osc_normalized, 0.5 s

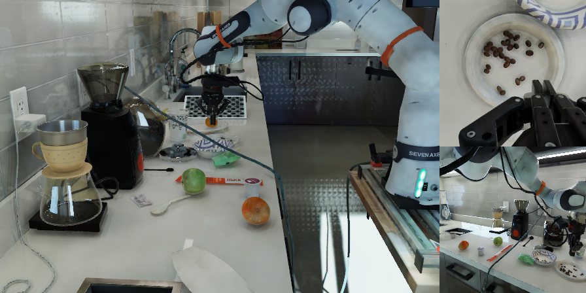R 580 -477 85, 1 2 -100, 95 32 2, 8. Camera 437 1143 490, 7 -95 -30, -100 -7 0

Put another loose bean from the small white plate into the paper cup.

[0.479, -0.093, 0.263, -0.332, -0.249, 0.595, 0.99]
